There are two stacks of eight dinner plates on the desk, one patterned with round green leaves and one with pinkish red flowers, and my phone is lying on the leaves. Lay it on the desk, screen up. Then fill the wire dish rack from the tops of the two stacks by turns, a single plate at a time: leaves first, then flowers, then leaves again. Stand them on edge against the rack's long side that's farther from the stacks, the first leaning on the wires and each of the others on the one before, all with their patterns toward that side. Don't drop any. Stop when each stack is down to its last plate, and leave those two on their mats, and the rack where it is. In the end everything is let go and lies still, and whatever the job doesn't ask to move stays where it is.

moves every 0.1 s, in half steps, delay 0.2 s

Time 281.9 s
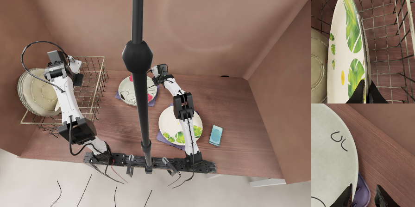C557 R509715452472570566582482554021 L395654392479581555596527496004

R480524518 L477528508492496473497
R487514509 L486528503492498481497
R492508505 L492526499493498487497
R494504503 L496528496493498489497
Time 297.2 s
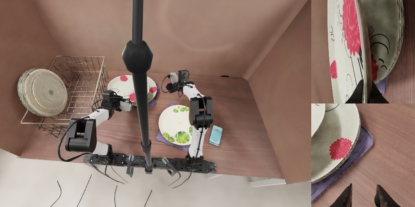C557 R531708427454570555585515551021 L454709399530560574484580442004

L503480508508502501496
L500494502
hold
hold
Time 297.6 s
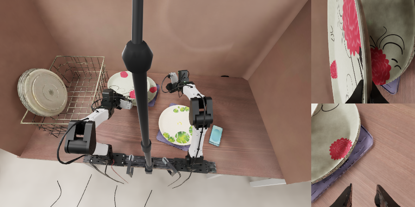C557 R531708427454570555585515551021 L454704401531555577484583447004

R517500484500502496500 L504480498500496500496
R535500469499504492500 L510458495500492498496
R569500442498506482500 L518414494500486498496
R594502425498508476500 L522382498501478494496
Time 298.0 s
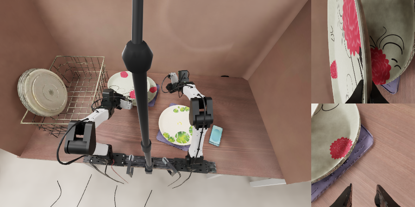C557 R531708426455570555585515551021 L455703400530556577483583446004

R621506415497510470500 L520358500505470493496
R631508412499510466500 L516352501505464491496
R628512408497510464500 L500360498503452490496
R626514406497508464500 L488368499501444490496
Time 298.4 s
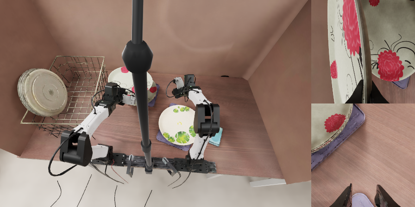C557 R544706412464575555588507547021 L461685398527557578486582445004

R626516406497508464500 L464390499501436490496
R624518405495508466500 L448408501503430488496
R615534411495506470500 L432442502499428490496
R605546418496504474500 L428466502495428490496
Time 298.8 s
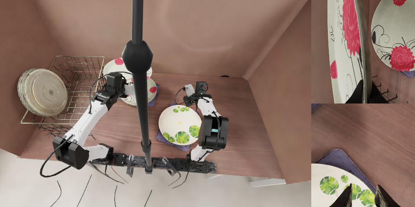C557 R563706396480581556591493541021 L464661395514555582500583445004

R584566430494500480500 L424484507495428490496
R569574444495498486500 L424490505497430492496
R550572455495496492500 L420494503497430492496
R537566463496496496500 L416498502499430492496
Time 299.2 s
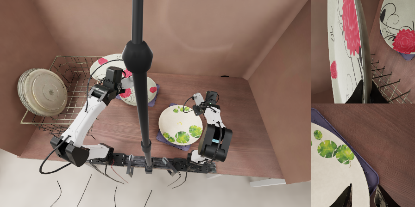C557 R579711383492582556591483537021 L455652393492556582522582446004

R524554472496494500500 L412502502499430494496
R516548476496494502500 L408506500499428494496
R509536485494494505500 L401506499498426496496
R501532488495496507500 L401506499500426496496
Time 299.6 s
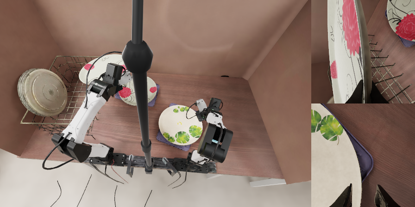C557 R585719378496583556590479537021 L446650392473559576540579453004

R499528492495498507500 L401508499500428496496
R499528492495498507500 L401510499500428496496
R499528492495500507500 L400516499497432492496
R499528492493500507500 L400522501495434490496
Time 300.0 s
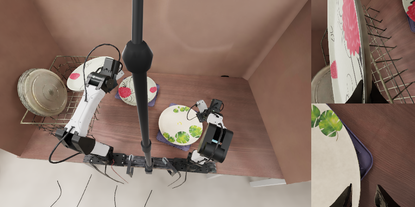C557 R586719377495582556590479539021 L434649391456564563558574466004

R499522492494500505500 L402532503490440483496
R500512496 L406544506488446477496
R500506498 L417558512487456467496
L425570515482464461496
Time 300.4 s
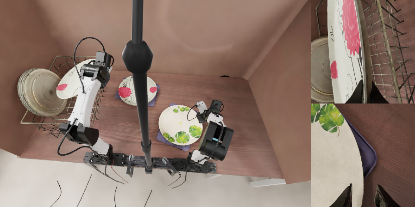C557 R586722376494584554590481539021 L420650390446570547573567484004

L435576516482474457496
L443580517480480456496
L453576512480486460496
L461570512483488463496
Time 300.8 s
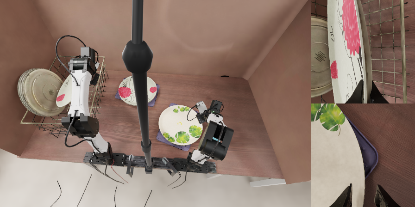C557 R586723376493584554590482539021 L408656392455582536587550496004

L471560509483492471496
L476552504484494477496
L482544500485496485496
L486538497485498491496
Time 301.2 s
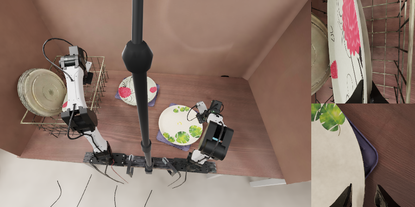C557 R586723376493584554590482539021 L403662395469590531594533500004

L488534495486498495496
L485534493486496497496
L483536493484496499496
L483536491484496499496
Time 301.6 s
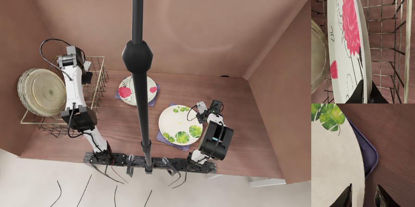C557 R586723376493584554590482539021 L403662396473591532596528500004

L485532493486496501496
L490520495490498501496
L493512493494498503496
L493508495494498503496
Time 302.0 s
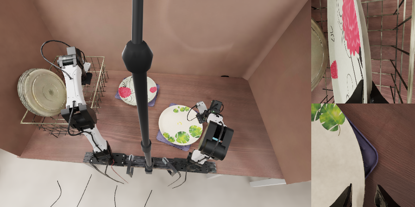C557 R586723376493584554590482539021 L401665395474593528596527499004

L494506497
L496506498
hold
hold
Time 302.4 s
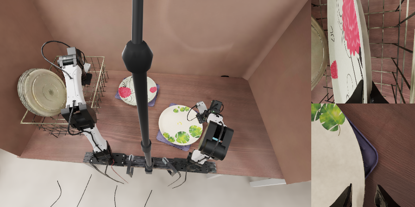C557 R586723376493584554590482539021 L401666395473593525596528499004

hold
hold
L488508497500500498496
L476516496500498496496
L469524495497500492496
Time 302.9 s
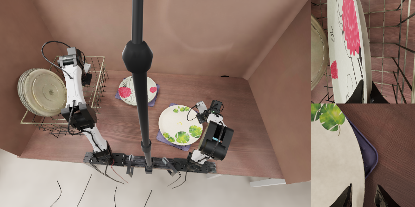C557 R586723376493584554590482539021 L400667395473593525596528500004

L472526499499502490496
L482526506501504488496
L485526507501504490496
L493518507501504494496
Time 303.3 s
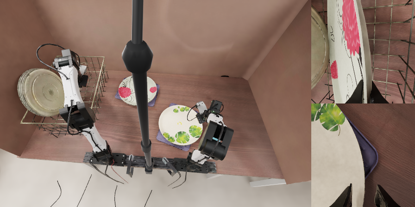C557 R586723376493584554590482539021 L394669393474594522597526501004

L499510506502504496496
L499504506502502498514
L493500507504502498510
L479488508503506508516
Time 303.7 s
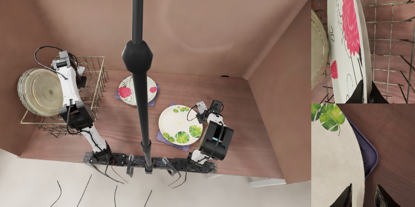C557 R586723376493584554590482539021 L393672393477595522597524501006

L465476509504510518509
L449462513504512526515
L441456513505514532510
L435454512503516534515
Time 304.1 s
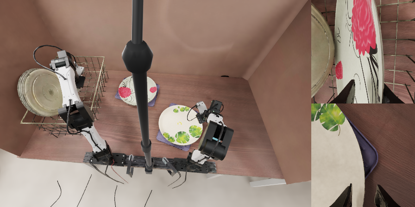C557 R586723376493584554590482539021 L389670393473593523596529498026

L432454508501516536510
L426456507499516536515
L424460505499516536510
L422466503497516536515
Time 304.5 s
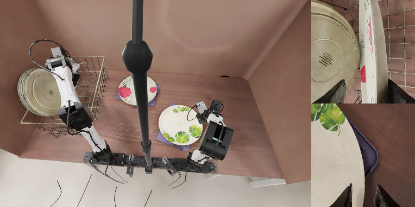C557 R586723376493584554590482539021 L380663395458586529589545492045

L419474497495514535510
L421484491491514533515
L427494489489514531510
L435490492491516531515
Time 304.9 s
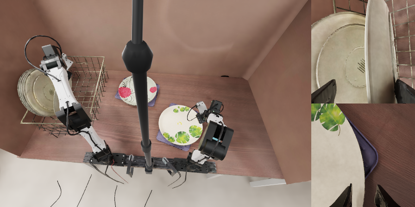C557 R586723376493584554590482539021 L366655398444574536577563489064

L443484495493518529510
L449476495494518527513
L455470494496518526509
L461474495498518524500
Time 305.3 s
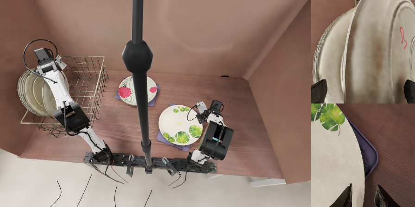C557 R586723376493584554590482539021 L352655398433565536564575483083

L470480497498518522500
L490484497499516514500
L496486500501516510500
L496482502503516510500
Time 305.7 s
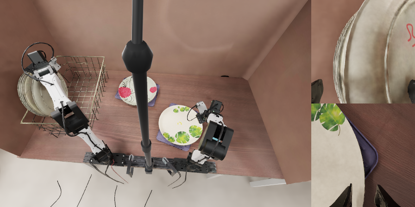C557 R586723376493584554590482539021 L342653398426555538551583479089

L496482502505514510500
L502486502505514508500
L505486506507514505500
L505484506507514505500
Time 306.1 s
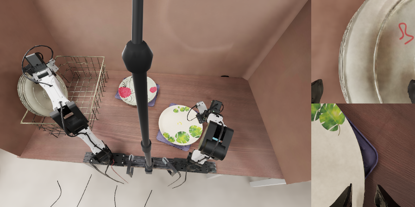C557 R586723376493584554590482539021 L338653397423551539545586476089

L509482505506514503500
L509486505506514503500
L507486507506514503500
L510486505506514501500
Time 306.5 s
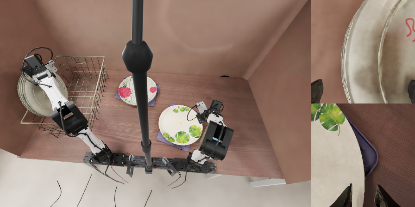C557 R586723376493584554590482539021 L336653397422548540541588475089

L517486507506512499500
L517486507508510499500
L516486505508510499500
L516486505508510499500
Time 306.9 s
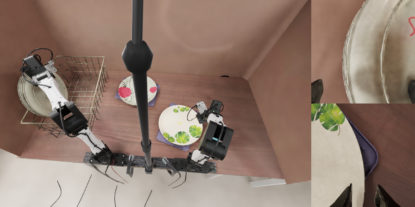C557 R586723376493584554590482539021 L335653397422547541539588474090

L516486505508510499500
L514486505506508499500
L512488505506506499500
L506494503
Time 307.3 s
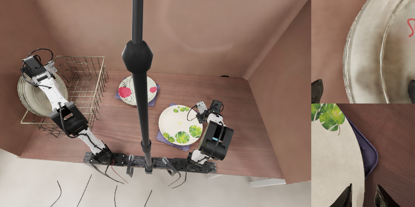C557 R586723376493584554590482539021 L336652397422546543539589475090

L504500504
L500504502
hold
hold
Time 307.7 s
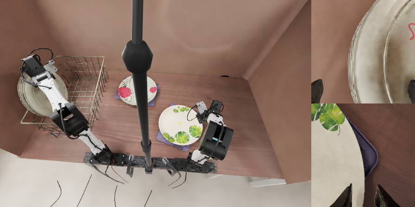C557 R586723376493584554590482539021 L337651398424545546538589476090

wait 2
R500514500 L515500491
R500528500 L532498481
R498534496 L569492466500506500500
R497530492 L594482455502510500500
R498522496 L625482459502528500500
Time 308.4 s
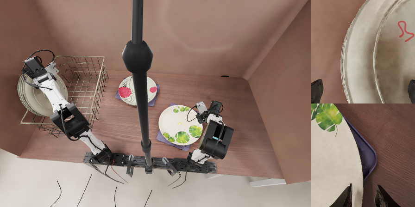C557 R586725377494583555590481539021 L339653395424547546539588474090

R500520498 L638492470500542498500
R498518496 L645508477496552496500
R497518492 L649520483491558495500
R489522487494500503500 L651526484490562495500
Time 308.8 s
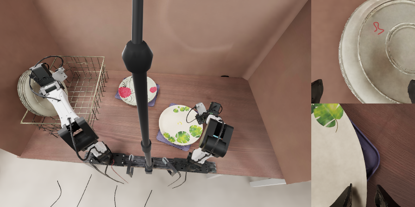C557 R586727377493582556590480539021 L358650385430546555536589472090

R480526482494500503500 L651522484491562495500
R472526478492500505500 L651520484493564495500
R467526473489502507500 L651520484493564495500
R463524469482502518500 L653522482494564497500
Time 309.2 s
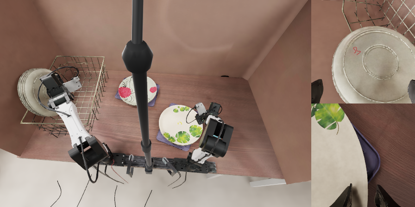C557 R585727377493581558590480539021 L381652379449549571530587461090

R465520471478502528500 L653522482494564497500
R461520471475502538500 L651522478492564497500
R456518476476500548500 L647524477491562495500
R450516476482498542500 L640530475491560495500
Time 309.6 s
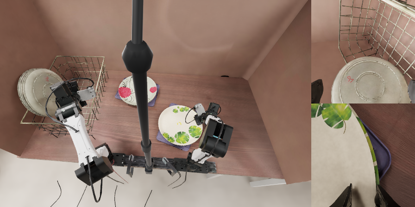C557 R583728375488584554591487539021 L405654373474552582518586452090

R444516477485496533500 L636534474493560495500
R442514475488496525500 L630542470491558495495
R440514475492496519500 L628548468491558495495
R437514474491496515500 L622554467491558495493
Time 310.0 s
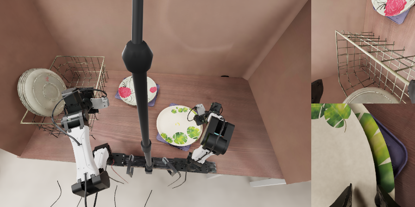C557 R580729373477584548592503538022 L428657368501553585504585447089

R435514468491496513500 L617556463490556495495
R449514472491498511500 L611564464490556495493
R464512477493498509500 L609564462490554497495
R483504485493498507521 L603568463492554497491
